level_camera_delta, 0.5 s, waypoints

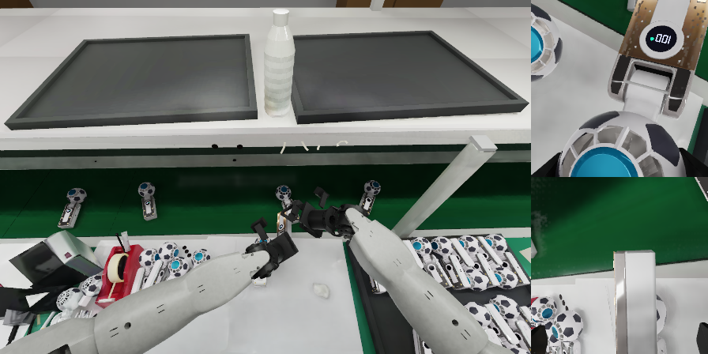R 90 694 385, -61 69 40, 70 70 -13, 89. L 53 724 297, 33 82 48, 80 -51 32, 64. Base. Camera 862, 0 78 63, 100 0 0

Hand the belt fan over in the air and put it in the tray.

R499500499500501500501 L501501499499500501459 B494476500
